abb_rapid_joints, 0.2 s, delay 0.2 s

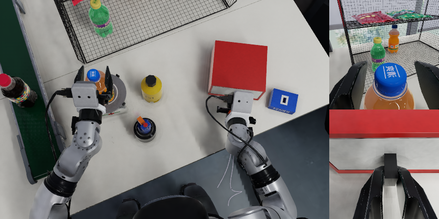R joints -9 -36 4 -17 58 32 -43, 321 -267 37, 80 -32 -51, -37 -93 0, 12. L joints -49 47 -28 -13 -63 24 32, 420 83 219, 96 -27 -6, -27 -96 -1, 53. Camera 78 4 941, 28 -7 -96, -25 -97 0
T_ROB_R: MoveAbsJ [-8.9,-35.8,4.3,-16.6,57.8,32.1,-43.2], vmax, fine, tool0;
T_ROB_R: g_MoveTo 12.0;
T_ROB_L: MoveAbsJ [-48.6,47.5,-27.6,-13.2,-63.1,24.0,31.5], vmax, fine, tool0;
T_ROB_L: g_MoveTo 53.2;

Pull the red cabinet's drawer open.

T_ROB_R: MoveAbsJ [-6.4,-35.6,4.6,-19.6,57.2,31.5,-44.3], vmax, fine, tool0;
T_ROB_R: g_MoveTo 0.0;
T_ROB_L: MoveAbsJ [-46.0,49.3,-26.5,-16.8,-64.0,24.0,32.1], vmax, fine, tool0;
T_ROB_L: g_MoveTo 53.6;
